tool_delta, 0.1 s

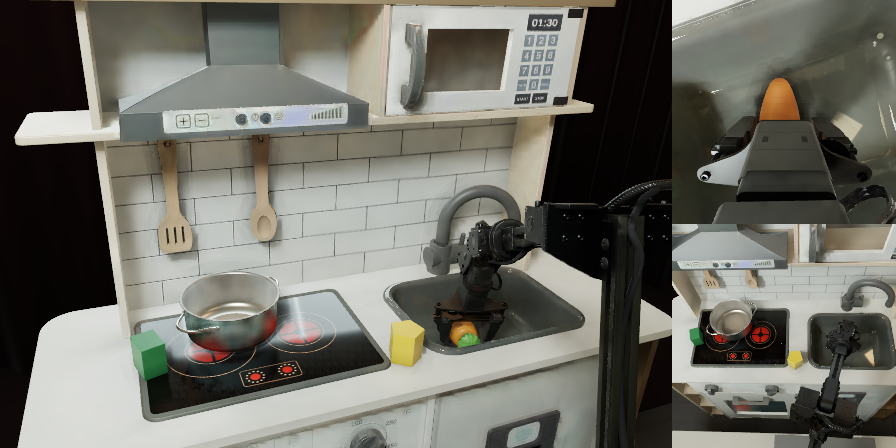R 192 446 675, -1 97 25, 100 0 4, 49. Camera 407, 1 39 92, 100 -2 0

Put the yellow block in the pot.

R509497475500501500501
